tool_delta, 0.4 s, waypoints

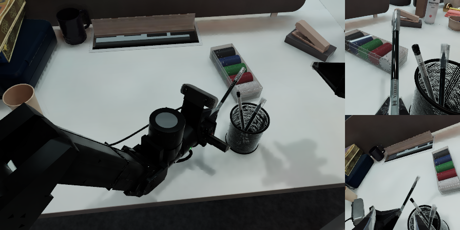R 250 316 344, -53 31 79, 79 53 32, 37. L 94 500 402, 65 19 74, 76 -7 -65, 7. Camera 605, 0 79 62, 100 0 0

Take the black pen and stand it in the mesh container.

R500500500500500500499 L571534521477539504493
